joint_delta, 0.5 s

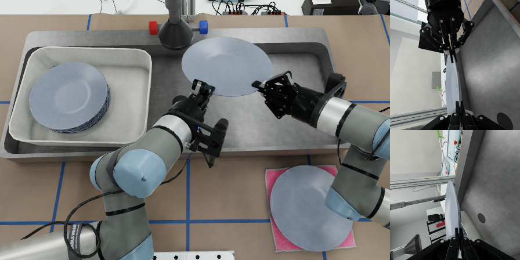R joints 35 -79 101 -13 85 130, 521 -187 244, 62 66 -41, -43 -15 -89, 4. L joints -19 -132 -94 -134 -57 44, 505 -63 251, 77 -45 -46, -46 11 -88, 4. Camera 193 -13 801, 35 -2 -94, -2 -100 2

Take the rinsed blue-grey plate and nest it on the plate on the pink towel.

R500500500500500500497 L504508483507504499514
